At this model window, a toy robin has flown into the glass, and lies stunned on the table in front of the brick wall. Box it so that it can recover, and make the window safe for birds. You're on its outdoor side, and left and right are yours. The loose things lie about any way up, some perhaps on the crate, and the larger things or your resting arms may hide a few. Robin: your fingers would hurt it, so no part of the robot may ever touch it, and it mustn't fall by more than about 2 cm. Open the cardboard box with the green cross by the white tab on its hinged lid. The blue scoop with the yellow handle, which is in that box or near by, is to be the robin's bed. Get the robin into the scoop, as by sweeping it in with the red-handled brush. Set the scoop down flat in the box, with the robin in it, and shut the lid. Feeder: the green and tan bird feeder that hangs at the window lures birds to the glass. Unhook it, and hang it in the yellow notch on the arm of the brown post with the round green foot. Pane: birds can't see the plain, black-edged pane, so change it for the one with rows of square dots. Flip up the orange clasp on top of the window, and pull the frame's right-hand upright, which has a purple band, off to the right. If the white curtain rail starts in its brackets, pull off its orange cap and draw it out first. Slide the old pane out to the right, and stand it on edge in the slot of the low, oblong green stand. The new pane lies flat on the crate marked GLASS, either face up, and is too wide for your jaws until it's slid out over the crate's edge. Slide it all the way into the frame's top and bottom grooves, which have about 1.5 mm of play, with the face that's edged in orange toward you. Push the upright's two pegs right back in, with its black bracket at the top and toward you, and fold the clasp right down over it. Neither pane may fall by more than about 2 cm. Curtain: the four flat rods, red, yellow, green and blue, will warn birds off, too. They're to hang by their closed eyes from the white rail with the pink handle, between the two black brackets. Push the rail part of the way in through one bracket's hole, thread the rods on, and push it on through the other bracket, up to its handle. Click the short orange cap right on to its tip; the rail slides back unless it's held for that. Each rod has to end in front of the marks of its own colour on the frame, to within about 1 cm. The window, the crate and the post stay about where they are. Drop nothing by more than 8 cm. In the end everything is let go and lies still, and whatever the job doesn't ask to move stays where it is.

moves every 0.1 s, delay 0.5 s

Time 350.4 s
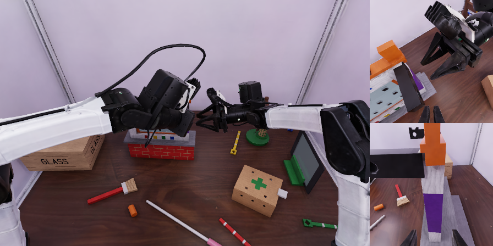C540 R510616393403522508508500600040 L503604371543562566575515436007

L511482471503520498500
L510480477504517497500
L511482474503519498507
L512483473503520497507
L513491471502523499508
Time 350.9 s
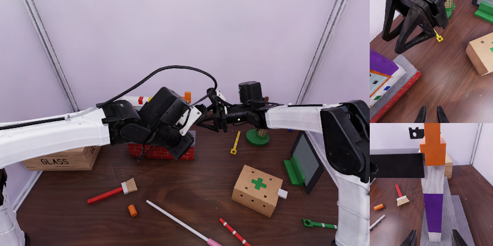C540 R510616393403522508508500600040 L504612360548570553561517423013

L514498470501524500500
L515494478501520498500
L515497478501521499500
L516502477501523500500
L516510473500526502508
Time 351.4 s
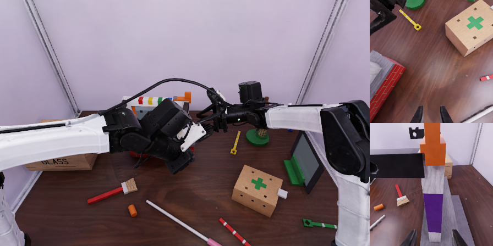C540 R510616393403522508508500600040 L504619349550578538542517411020

L516517471499527503508
L517514473499528502509
L520508475500528500500
L521506475500528500505
L522505475499528499500
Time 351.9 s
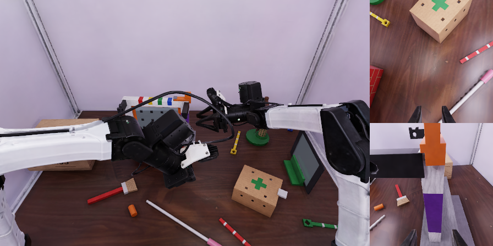C540 R510616393403522508508500600040 L505627338550584520515514402026

L523505474499528499500
L522506475499528499500
L520498483500521497500
L520497485500520497500
L520495487500518496500
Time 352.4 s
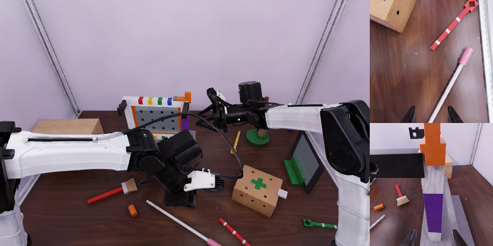C540 R510616393403522508508500600040 L506641327540591499484506401036

L522496488499517495500
L522497489500515495500
L522496492500512494500
L524491495501510493500
L524488497501508492500
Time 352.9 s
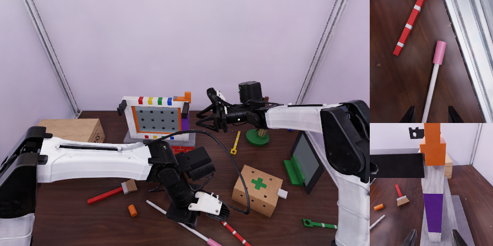C540 R510616393403522508508500600040 L507649319530594486461499408036

L524487499501507492500
L524487500502506491500
L524487501502505491500
L526487501502504490500
L525485502502503490500
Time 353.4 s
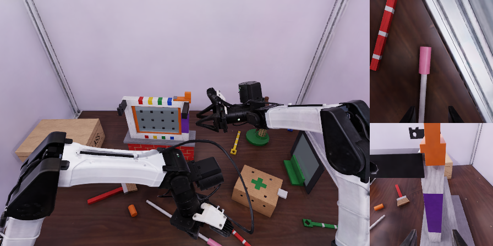C540 R510616393403522508508500600040 L509655315523595480450494413036

L524483503502503490500
L523482503503503490500
L523481504503503490500
L521482503502503490500
L521482504502502490500
